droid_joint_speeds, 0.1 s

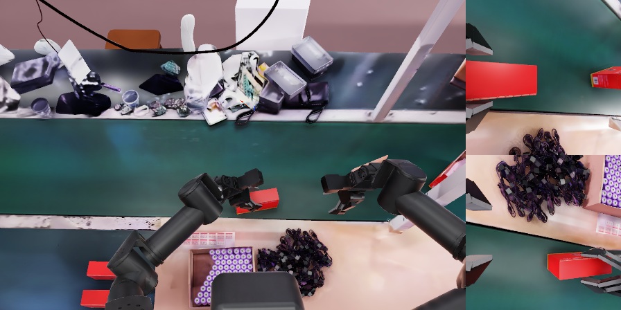R joints 97 -114 -80 -99 -22 12 61, 426 -263 159, -7 38 -92, 98 20 0, 57. L joints -36 20 -50 -89 -1 45 -50, 468 -29 70, 12 -62 -78, -98 -20 0, 58. Camera 18 25 1304, 44 2 -90, 2 -100 -1

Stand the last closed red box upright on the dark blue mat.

[0.00, 0.00, 0.00, 0.00, 0.00, 0.00, 0.00, 0.46, 0.00, 0.01, 0.00, -0.04, -0.01, 0.02, 0.00, 0.53]
